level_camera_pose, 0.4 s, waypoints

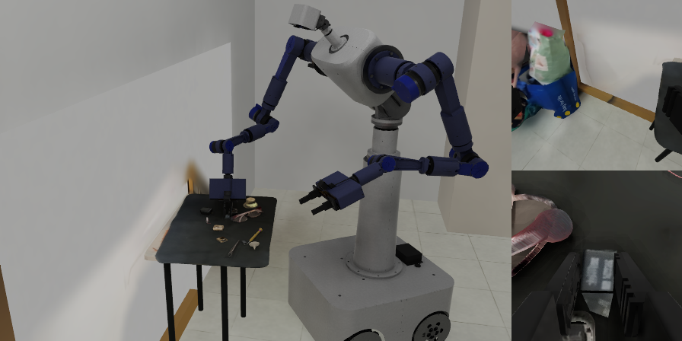R -117 881 1885, -1 93 -38, -100 0 2, 19. L 162 619 1387, -88 36 -31, -32 3 95, 82. Camera 898, 0 34 94, 100 0 0
R471720721499593462400500502019 L541655597412536469468503595082

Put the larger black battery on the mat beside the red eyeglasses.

R471715721499593462400500502011 L541655597412536469468504595082
